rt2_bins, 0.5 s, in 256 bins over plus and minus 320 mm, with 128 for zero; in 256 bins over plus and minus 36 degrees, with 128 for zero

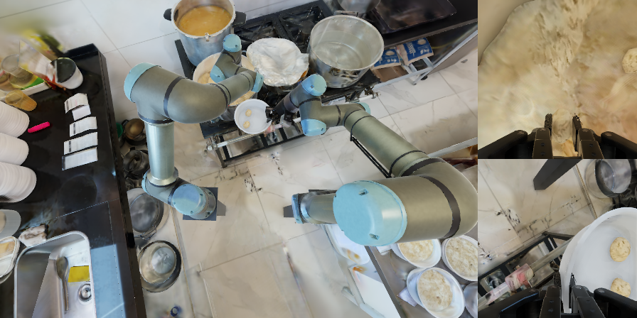R 388 -23 140, 7 39 -92, 14 91 40, 9. L 670 155 44, 12 1 -99, -76 65 -9, 24. Camera -69 90 986, 29 3 -96, 3 -100 -3

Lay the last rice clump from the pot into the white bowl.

0 128 128 128 128 128 128 230 114 119 148 129 125 53 185
